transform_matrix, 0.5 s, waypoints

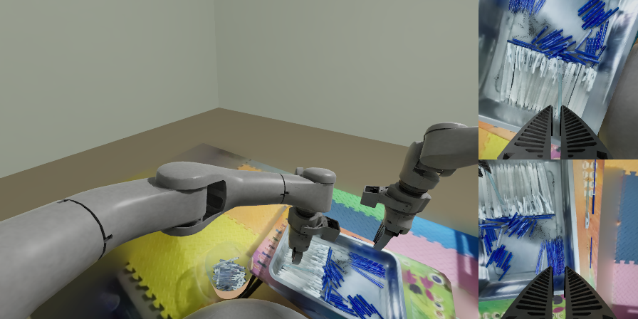R 450 -438 121, 5 -3 -100, 82 -57 6, 21. L 436 -170 59, 6 -3 -100, -97 22 -6, 14. Base. Camera 35 25 677, 87 0 -50, 0 -100 1
right matrix: 0.573 0.818 0.050 0.450 0.820 -0.572 -0.035 -0.438 0.000 0.061 -0.998 0.121; gripper: 0.021
left matrix: -0.223 -0.973 0.056 0.436 -0.975 0.221 -0.033 -0.170 0.020 -0.062 -0.998 0.059; gripper: 0.014
base: 0.000 0.000 0.000

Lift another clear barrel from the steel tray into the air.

right matrix: 0.576 0.816 0.049 0.450 0.818 -0.575 -0.025 -0.438 0.008 0.054 -0.999 0.121; gripper: 0.022
left matrix: -0.215 -0.976 0.035 0.433 -0.977 0.214 -0.023 -0.173 0.015 -0.039 -0.999 0.048; gripper: 0.015
